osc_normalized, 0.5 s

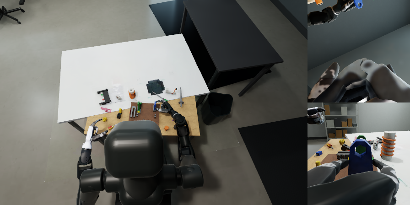R 503 -88 89, 7 100 2, 100 -7 0, 41, tips -22 101 166, -25 162 182, -27 98 112, -46 102 113, -63 103 107. L 317 258 175, 35 -91 22, 85 41 33, 73, tips 47 93 160, 49 186 161, 42 111 102, 62 113 95, 77 117 89. Camera -27 -37 1125, 47 -3 -88, -4 -100 2

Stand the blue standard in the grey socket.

[0.001, 0.002, -0.077, -0.013, 0.014, -0.014, 1.00, 0.000, 0.000, 0.000, 0.000, 0.000, 0.000, 0.000, 0.000, 0.000, 0.000, 0.000, 0.000, 0.000, 0.000, 0.000, 0.000, 0.000, 0.000, 0.000, 0.000, 0.000, -1.00, 0.000, 0.000, 0.000, 0.000, 0.000, 0.000, 0.000, 0.000, 0.000, 0.000, 0.000, 0.000, 0.000, 0.000, 0.000]
